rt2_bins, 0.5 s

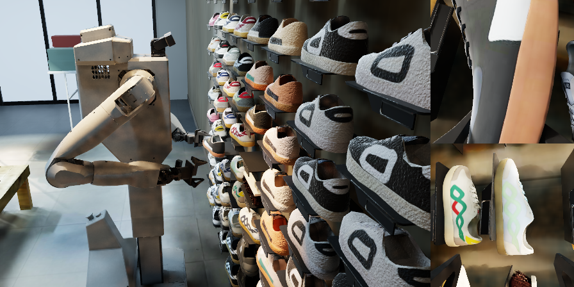R 278 -97 202, 88 44 -16, 20 -4 98, 89. L 377 336 204, 83 -55 3, -8 -17 -98, 44. Camera 70 -1746 949, 15 93 -34, 99 -16 0

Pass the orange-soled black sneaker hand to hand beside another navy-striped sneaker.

0 128 128 128 128 128 128 1 149 150 127 131 129 182 255
